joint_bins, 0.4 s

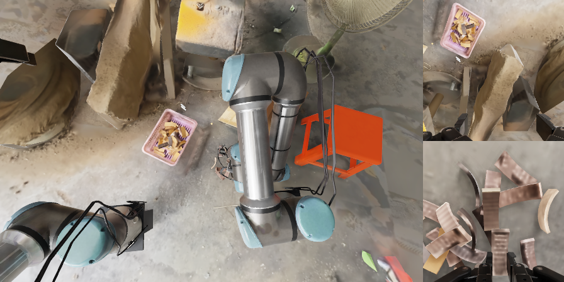R joints 93 -21 150 -229 -92 22, 291 -164 -420, 19 -2 -98, 32 95 4, 21. L joints 73 -126 111 -103 -82 -15, 375 366 239, 50 -2 -87, 0 100 -2, 88. Camera 80 -1 566, 29 -7 -96, -9 -100 4

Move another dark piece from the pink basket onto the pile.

129 127 128 130 128 129 0 128 128 128 128 128 128 255
